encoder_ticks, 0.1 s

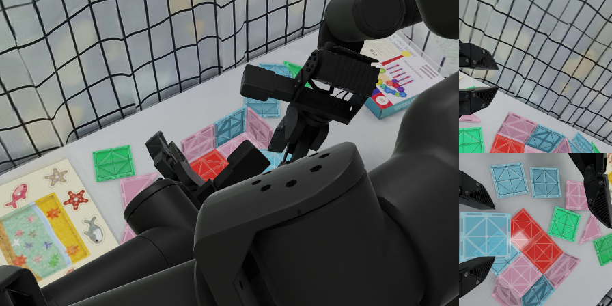R joints -69 -39 90 -113 -108 53 -44, 363 -30 89, 22 26 -94, 77 -64 0, 74. L joints -51 57 -97 -128 26 41 54, 459 129 155, 94 -23 -26, -34 -46 -82, 28. Camera -108 381 872, 53 -36 -77, -56 -83 0
1258,1599,3069,764,822,2652,1546,74,1471,2700,946,594,2346,2510,2660,28

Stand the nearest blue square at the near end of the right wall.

1256,1627,3047,813,727,2607,1451,64,1471,2700,946,594,2346,2510,2660,30
